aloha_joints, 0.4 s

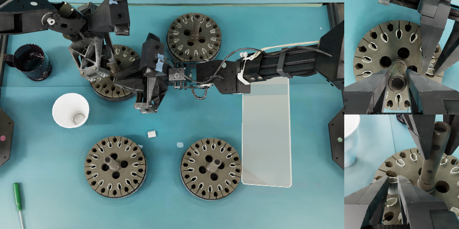R joints -16 33 15 -23 -27 17, 134 121 69, 9 92 -38, 99 -10 -1, 8. L joints 33 -3 34 -16 37 35, 176 132 112, 7 -40 -91, -99 -15 -1, 16. Camera -157 6 797, 28 -1 -96, 0 -100 1
[0.572, -0.054, 0.601, -0.285, 0.651, 0.611, 0.24, -0.279, 0.568, 0.261, -0.402, -0.469, 0.302, 0.12]

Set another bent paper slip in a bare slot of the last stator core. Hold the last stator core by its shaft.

[0.572, -0.054, 0.601, -0.285, 0.651, 0.611, 0.00, -0.268, 0.593, 0.239, -0.367, -0.514, 0.267, 0.00]
